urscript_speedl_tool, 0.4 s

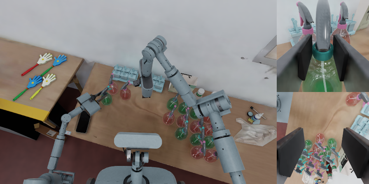R 46 858 423, 0 100 0, -11 0 99, 54. L -220 1194 565, 72 18 67, 68 1 -73, 29. Camera 1336, 2 90 44, 100 -2 0

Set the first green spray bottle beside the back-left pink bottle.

speedl(in_tool([0.000, 0.000, 0.000, 0.00, 0.00, 0.00]), a=5) # right
rq_move(94) # right
speedl(in_tool([-0.006, 0.005, 0.005, 0.00, 0.00, 0.00]), a=5) # left
rq_move(255) # left
